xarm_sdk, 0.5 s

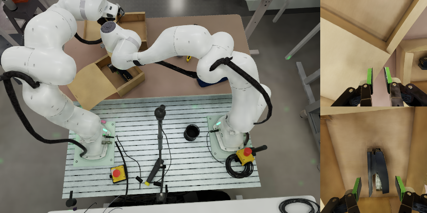R 334 214 68, 0 0 -100, 59 -81 0, 63. L 526 279 140, 0 0 -100, -83 -56 0, 21. Camera -295 28 1081, 35 -2 -94, -6 -100 0
right.set_servo_cartesian([333.8, 214.5, 67.9, 180.0, -0.1, 36.1])
right.set_gripper_position(642)
left.set_servo_cartesian([526.4, 279.1, 140.2, -179.9, -0.2, -55.6])
left.set_gripper_position(214)

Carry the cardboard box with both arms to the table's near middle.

right.set_servo_cartesian([332.9, 174.1, 124.9, 180.1, 0.0, 36.1])
right.set_gripper_position(340)
left.set_servo_cartesian([520.6, 281.6, 139.4, -179.9, -0.2, -55.6])
left.set_gripper_position(209)
